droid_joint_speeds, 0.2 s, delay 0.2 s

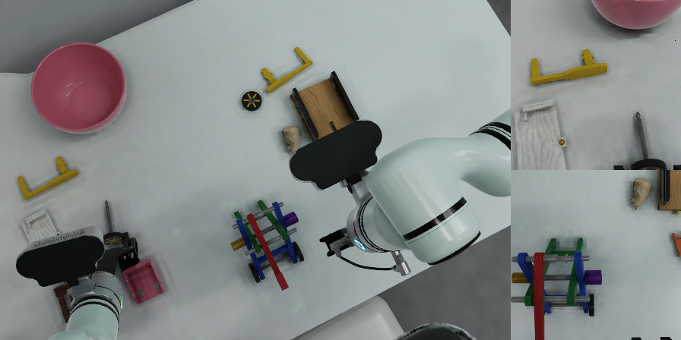R joints 54 93 -137 -123 58 100 97, 207 -121 155, 8 0 -100, -2 -100 -1, 17. L joints -29 -90 155 93 -7 -48 -78, 364 180 37, 52 -11 -85, -21 -98 0, 44. Camera 171 35 949, 21 -11 -97, -47 -88 0

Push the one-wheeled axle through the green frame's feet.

[0.00, 0.00, 0.00, 0.00, 0.00, 0.00, 0.00, 0.72, -0.03, -0.08, 0.00, -0.18, 0.00, 0.10, 0.01, 0.27]
